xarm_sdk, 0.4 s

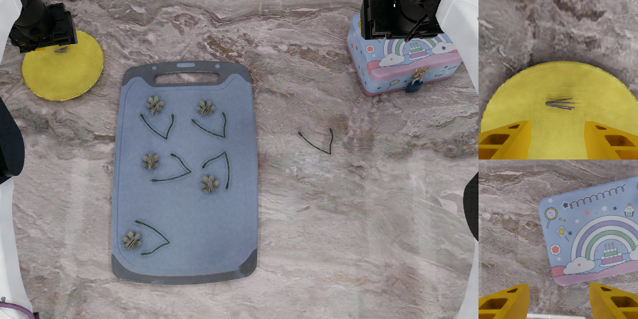R 486 -219 176, 38 3 -92, 6 -100 -1, 43. L 544 344 47, 22 5 -97, 21 -98 0, 38. Camera -1 -10 871, 36 2 -93, 1 -100 -2
right.set_servo_cartesian([485.6, -218.7, 176.0, -179.3, -22.6, 3.1])
right.set_gripper_position(397)
left.set_servo_cartesian([543.6, 343.5, 46.7, -179.7, -13.2, 11.9])
left.set_gripper_position(344)

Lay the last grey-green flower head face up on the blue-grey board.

right.set_servo_cartesian([523.0, -263.6, 155.1, -179.8, -22.8, 0.6])
right.set_gripper_position(399)
left.set_servo_cartesian([543.8, 343.6, 46.9, -179.7, -13.3, 12.0])
left.set_gripper_position(356)
